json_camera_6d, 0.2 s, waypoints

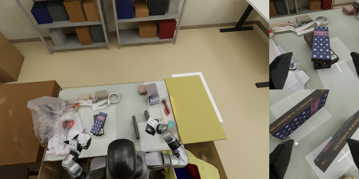R 100 255 1037, -53 7 85, 52 -76 39, 75. L -320 303 935, 27 -58 77, 96 21 -18, 81. Camera 1124, -2 -54 -84
{"right": {"position": [0.100, 0.255, 1.037], "rotation": [-0.671, -0.648, -0.361, 0.522, -0.758, 0.391], "gripper": 0.075}, "left": {"position": [-0.320, 0.303, 0.935], "rotation": [0.059, -0.787, -0.614, 0.962, 0.210, -0.176], "gripper": 0.081}}

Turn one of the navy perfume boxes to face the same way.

{"right": {"position": [0.089, 0.251, 1.041], "rotation": [-0.768, -0.506, -0.392, 0.351, -0.845, 0.403], "gripper": 0.075}, "left": {"position": [-0.317, 0.300, 0.942], "rotation": [0.070, -0.790, -0.609, 0.961, 0.216, -0.170], "gripper": 0.081}}
